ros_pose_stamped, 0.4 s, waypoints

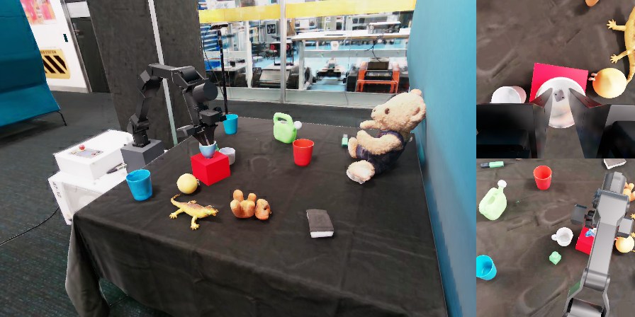R 488 -150 130, 29 -9 -95, -30 -95 0, 20. Camera 1005 -913 536, -42 79 -46, 90 44 -7
pose: {position: {x: 0.4879, y: -0.1502, z: 0.1296}, orientation: {x: 0.977, y: -0.149, z: 0.153, w: 0.021}}
gripper: {position: 0.0201}

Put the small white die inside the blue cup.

pose: {position: {x: 0.4879, y: -0.1502, z: 0.1356}, orientation: {x: 0.976, y: -0.147, z: 0.156, w: 0.022}}
gripper: {position: 0.0213}
